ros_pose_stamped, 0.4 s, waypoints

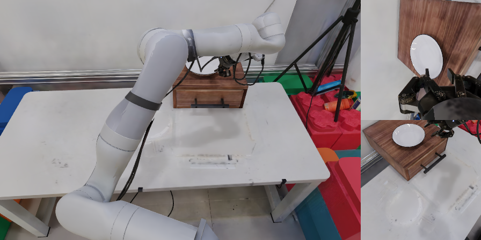R 718 -20 251, 54 44 -72, -56 -45 -70, 49. Camera -122 -175 829, 63 24 -74, 35 -94 0
pose: {position: {x: 0.7183, y: -0.0202, z: 0.2506}, orientation: {x: -0.837, y: 0.397, z: -0.161, w: 0.340}}
gripper: {position: 0.0491}

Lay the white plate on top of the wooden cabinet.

pose: {position: {x: 0.7138, y: -0.0253, z: 0.2704}, orientation: {x: -0.834, y: 0.396, z: -0.166, w: 0.346}}
gripper: {position: 0.0501}
